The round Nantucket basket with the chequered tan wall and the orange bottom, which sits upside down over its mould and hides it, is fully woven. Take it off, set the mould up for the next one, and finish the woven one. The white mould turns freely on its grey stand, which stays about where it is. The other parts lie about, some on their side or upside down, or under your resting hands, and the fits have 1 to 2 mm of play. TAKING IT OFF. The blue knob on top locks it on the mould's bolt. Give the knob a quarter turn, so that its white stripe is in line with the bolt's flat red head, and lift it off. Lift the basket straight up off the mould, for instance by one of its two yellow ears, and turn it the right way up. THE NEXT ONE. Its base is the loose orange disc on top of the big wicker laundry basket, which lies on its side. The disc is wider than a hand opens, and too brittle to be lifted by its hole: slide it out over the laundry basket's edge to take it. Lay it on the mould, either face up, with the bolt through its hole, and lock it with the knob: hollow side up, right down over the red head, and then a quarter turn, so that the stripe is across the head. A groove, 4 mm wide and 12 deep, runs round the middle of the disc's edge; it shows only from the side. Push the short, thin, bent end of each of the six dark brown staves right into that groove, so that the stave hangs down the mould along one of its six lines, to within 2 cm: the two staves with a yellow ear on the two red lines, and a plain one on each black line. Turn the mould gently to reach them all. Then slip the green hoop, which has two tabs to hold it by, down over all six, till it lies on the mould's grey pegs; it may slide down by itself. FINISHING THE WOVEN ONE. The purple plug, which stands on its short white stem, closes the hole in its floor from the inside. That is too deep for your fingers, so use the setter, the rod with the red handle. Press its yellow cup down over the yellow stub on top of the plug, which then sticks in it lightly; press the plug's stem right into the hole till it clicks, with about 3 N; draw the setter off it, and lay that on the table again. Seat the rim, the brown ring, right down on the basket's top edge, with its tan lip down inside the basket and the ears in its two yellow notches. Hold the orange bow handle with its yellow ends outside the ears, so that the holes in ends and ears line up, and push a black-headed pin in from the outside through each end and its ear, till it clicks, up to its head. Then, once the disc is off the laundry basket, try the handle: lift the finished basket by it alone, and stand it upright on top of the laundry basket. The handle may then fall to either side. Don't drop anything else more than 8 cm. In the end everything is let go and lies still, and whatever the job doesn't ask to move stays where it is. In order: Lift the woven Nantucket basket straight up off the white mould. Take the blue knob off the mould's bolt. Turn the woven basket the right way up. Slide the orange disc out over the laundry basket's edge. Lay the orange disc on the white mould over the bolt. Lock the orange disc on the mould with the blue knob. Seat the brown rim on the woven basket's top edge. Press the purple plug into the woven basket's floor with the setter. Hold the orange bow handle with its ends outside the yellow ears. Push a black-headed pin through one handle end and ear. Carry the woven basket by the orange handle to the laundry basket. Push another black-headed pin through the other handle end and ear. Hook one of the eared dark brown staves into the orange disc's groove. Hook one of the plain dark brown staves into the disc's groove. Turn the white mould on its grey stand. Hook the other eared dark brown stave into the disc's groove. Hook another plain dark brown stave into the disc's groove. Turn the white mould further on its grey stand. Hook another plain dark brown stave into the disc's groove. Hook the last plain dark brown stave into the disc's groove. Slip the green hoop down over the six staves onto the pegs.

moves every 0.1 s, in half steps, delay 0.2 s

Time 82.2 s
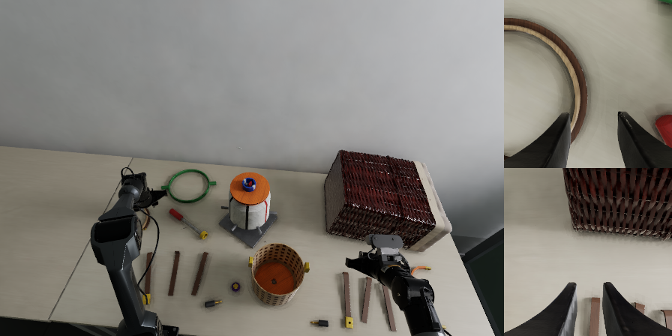C549 R590689332500575566600507493018 L407724392489596525591500542035

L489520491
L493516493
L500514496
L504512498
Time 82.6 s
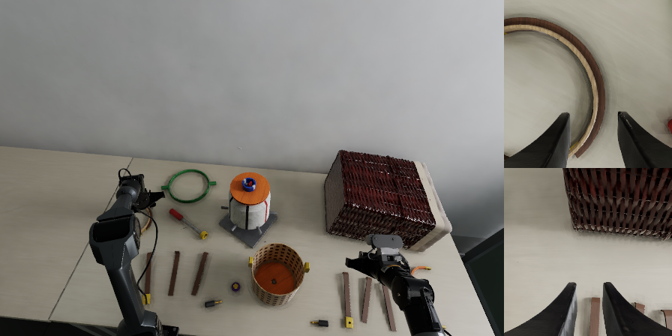C549 R590689332500575566600507493018 L405725391489597524591500542035

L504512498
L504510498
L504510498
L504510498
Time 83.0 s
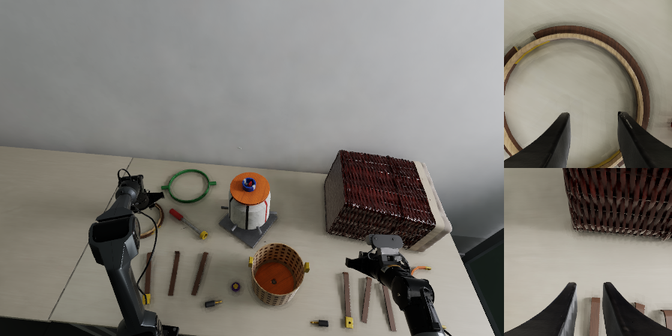C549 R590689332500575566600507493018 L405726391489597524591500542035

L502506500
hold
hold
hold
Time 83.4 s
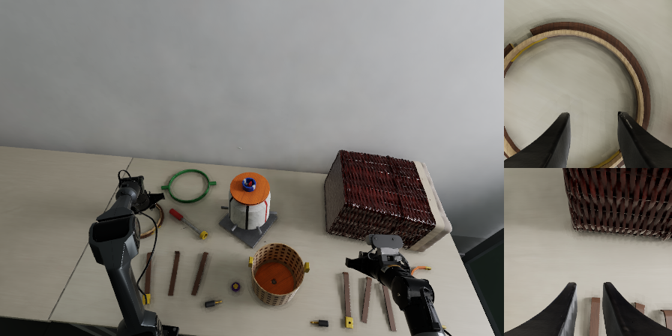C549 R590689332500575566600507493018 L405727390490597523591500542035

hold
L513504509500494498495
L523508516500490498495
L540516529500482498500
L549518536500478500500
L545514531500480500500
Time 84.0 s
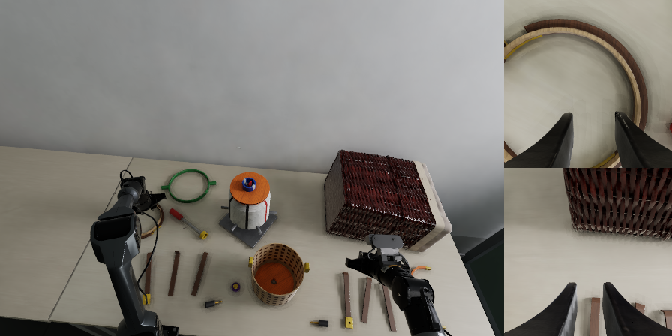C549 R590689332500575566600507493018 L407729392490597523589499545031

L530518522500486502500
L517520517500490502500
L509520515500492502500
L505512516500494502500
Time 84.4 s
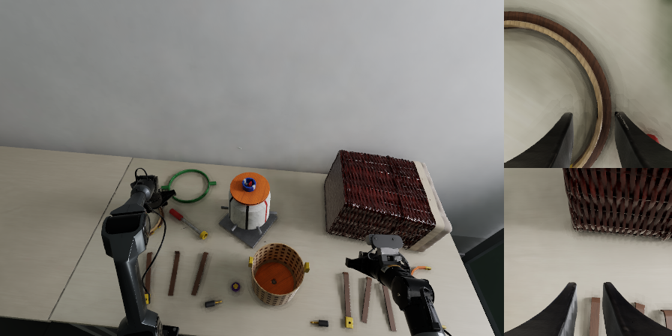C549 R590689332500575566600507493018 L414733396489597522585498553031

L501508514
L497506512
L497508512
L495510512
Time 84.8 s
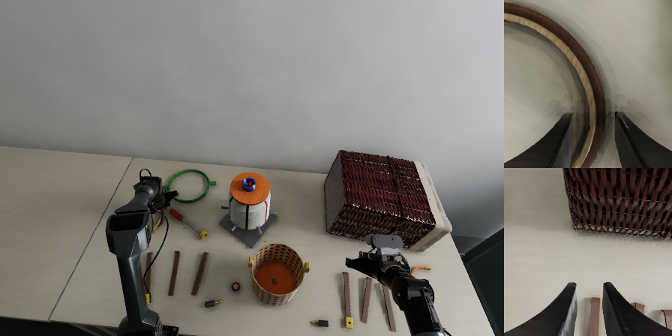C549 R590689332500575566600507493018 L415737397488597520583499555031

L495506512
L495504510
L495504510
L495500510
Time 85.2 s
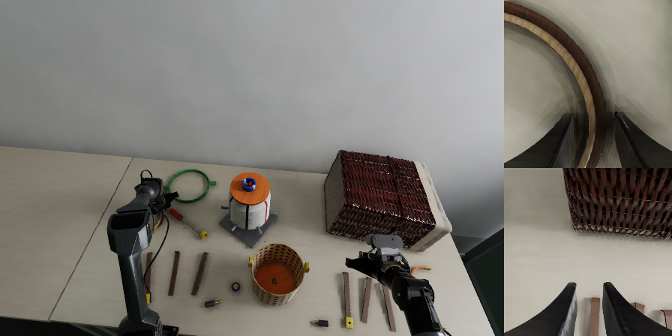C549 R590689332500575566600507493018 L415739398488597520583499555031

L495500508
L496500506
L496500504
L496500504
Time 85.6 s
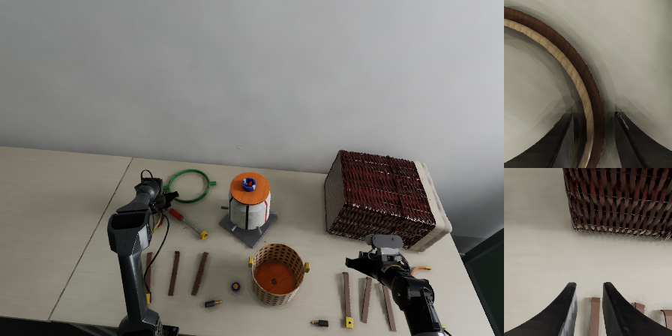C549 R590689332500575566600507493018 L415739398488597521583499555031

L496500504
L496500504
hold
hold
hold
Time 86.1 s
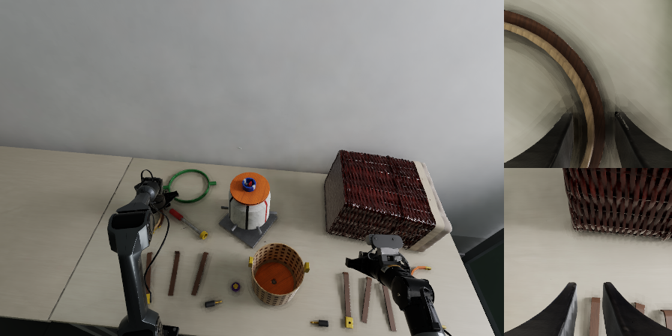C549 R590689332500575566600507493018 L415739399487597521583499556031

hold
L502500500500500500470
L500500500500500500470
L500500498500500500485
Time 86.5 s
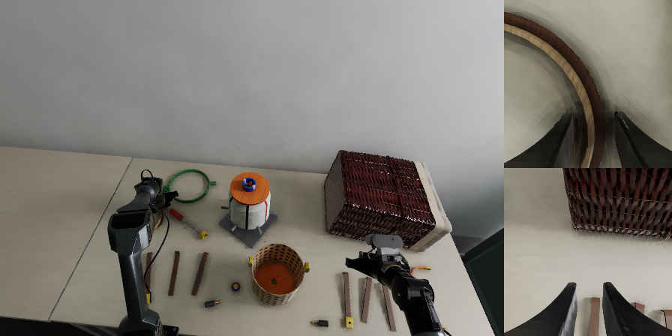C549 R590689332500575566600507493018 L414739399487597521583499556023

L502500498500500500488
L500500500500500500488
L500502500500500500488
R488500503499502510500 L500490500
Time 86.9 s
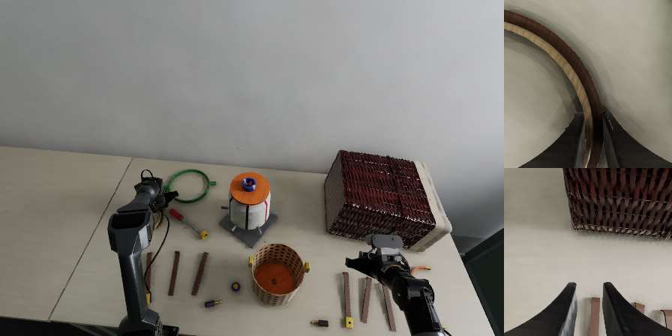C549 R590689332500575566600507493018 L414739399487597521583499556013

R477500508498504522500 L500478500
R447492514494510547507 L513450493500498496490
R423482520489516567507 L525422488501498492490
R404472526482520582507 L556390475504496480490
R392464527479520588500 L586374465508496471490
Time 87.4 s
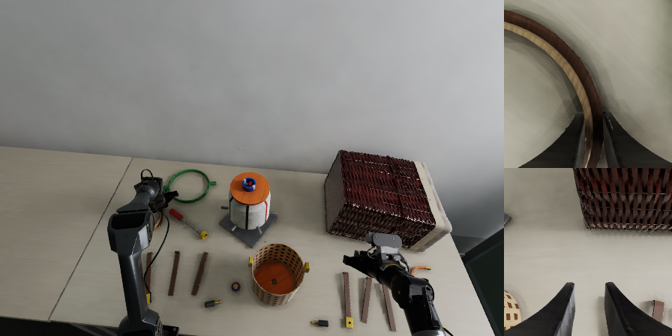C549 R586688333491575565597521489023 L415737398487597520583499556013

R388456525473520590505 L610376449507498463490
R386450525471518591500 L624384440505502457490
R385440523467516589506 L631392435504506456490
R385434521465512587500 L633394433506508455490
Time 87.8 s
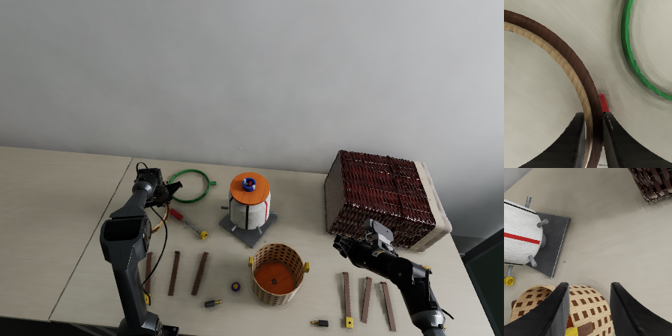C549 R570683337463572559575561473030 L428718393501597524579485559013

R389426519461510587500 L635396431508512455490
R393420517459508588500 L635396429508514455490
R397410514457504586500 L637398427508518453490
R401404514455502586500 L636400425510520453490
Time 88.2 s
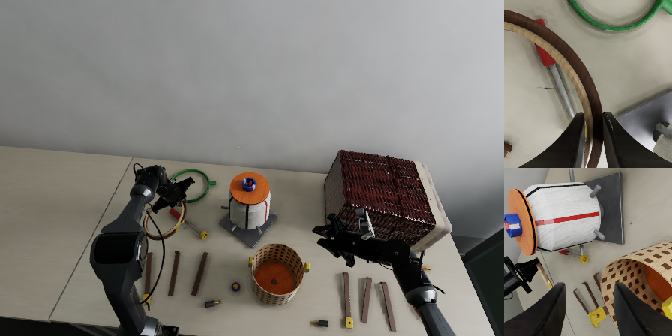C549 R552674342436558550536580452035 L448702384524593528575464556013

R409402511452498582500 L636400423510522453490
R417400511452494578500 L636400421512524453490
R436418507463492561500 L634398417512526451490
R454436504472492546500 L632396413514526449490
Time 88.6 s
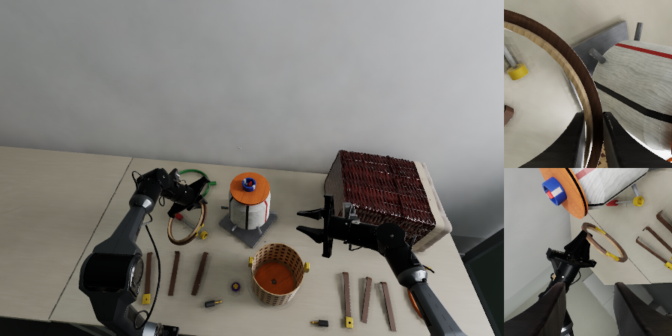C549 R538660345416535542497573432035 L469686373549582529568443547013

R472462498484494527500 L627394412514526447490
R484478497491496515500 L625392410514526447490
R490488495496496506500 L621388410516526445490
R492492497498496504500 L617384410515524443490
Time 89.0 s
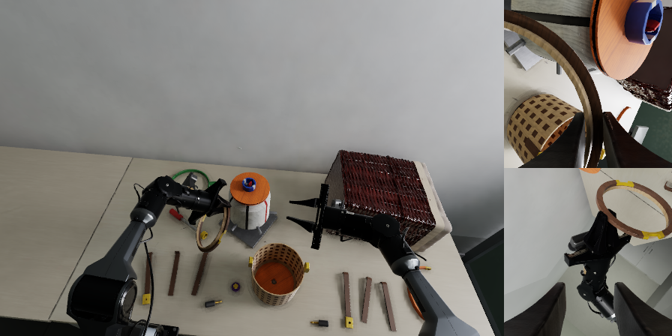C549 R531652347409520537482560422035 L490671360572564526555424535013

R492492497498496504500 L609384413513520441490
R492492497 L602386418509516441490
R494494496 L577408436506510451490
R496496496 L554426452505506461490
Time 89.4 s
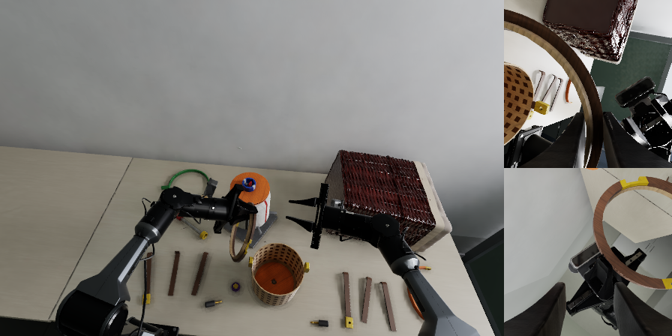C549 R531651347409519536481559422035 L510656345591538518533409524013

L528452474504504478490
L511470485503502488490
L501480492503500492490
L500482494504500494490
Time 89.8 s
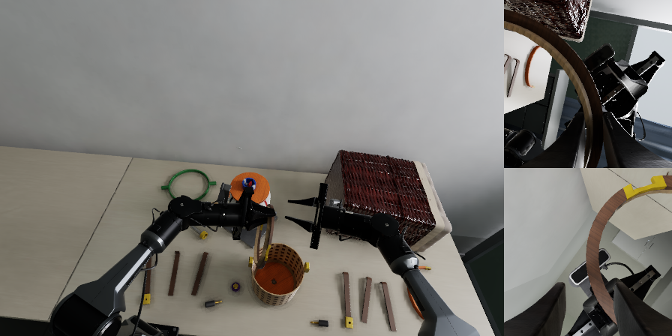C549 R530650346408518535481559421035 L519647339596522515518404523013

L499482492504500494490
L499482492506502496490
L500486494504502496490
L500492496
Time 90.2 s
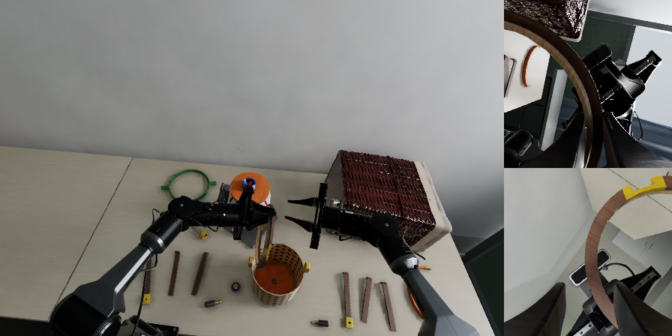C549 R530650346408518535481559421035 L519646338597520516516404523013

L500494498
L500496498
hold
hold
